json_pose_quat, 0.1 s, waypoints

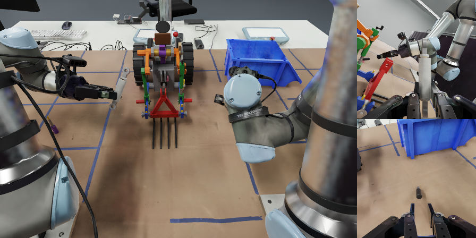R 426 -234 82, 67 -24 -70, -36 -93 -2, 25. L 361 153 187, -33 -94 2, -79 29 54, 21. Camera -127 -1 562, 71 -5 -70, -5 -100 1
{"right": {"position": [0.426, -0.234, 0.082], "rotation": [0.061, 0.904, -0.175, 0.385], "gripper": 0.025}, "left": {"position": [0.361, 0.153, 0.187], "rotation": [0.676, 0.547, -0.435, 0.234], "gripper": 0.021}}

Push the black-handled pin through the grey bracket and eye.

{"right": {"position": [0.447, -0.242, 0.060], "rotation": [0.060, 0.904, -0.173, 0.386]}, "left": {"position": [0.361, 0.153, 0.188], "rotation": [0.674, 0.548, -0.437, 0.233], "gripper": 0.000}}
